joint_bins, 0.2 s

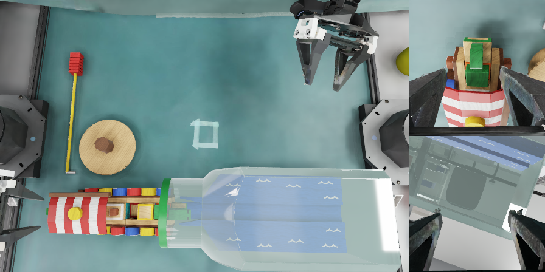R joints -52 7 29 44 102 15, 87 -223 180, -88 18 -44, -1 -93 -36, 60. L joints -73 -27 61 29 52 90, -164 333 101, -3 -39 -92, 100 -1 -3, 47. Camera -126 4 667, 21 -1 -98, 1 -100 1

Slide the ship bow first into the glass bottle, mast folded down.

128 128 128 128 128 128 236 131 133 130 131 121 125 186
